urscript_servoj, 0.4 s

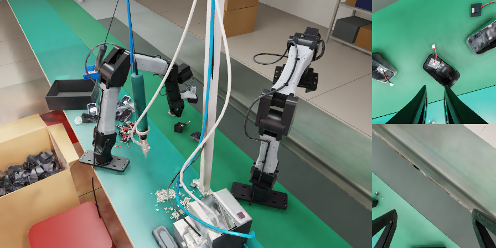R joints -14 76 99 -83 -6 -10, 276 -360 329, 50 -1 -87, -3 -100 -1, 98. L joints -33 107 80 -52 2 29, 320 95 90, 13 -14 -98, -88 -47 -5, 24. Camera -738 -247 882, 76 22 -61, 28 -96 0
servoj([-0.2388, 1.3329, 1.7328, -1.4564, -0.1075, -0.1807]) # right
rq_move(0) # right
servoj([-0.5747, 1.8629, 1.3914, -0.9143, 0.0412, 0.5072]) # left
rq_move(192) # left

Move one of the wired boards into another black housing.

servoj([-0.5864, 2.0037, 1.4889, -0.9527, 0.0089, 0.7053]) # left
rq_move(194) # left
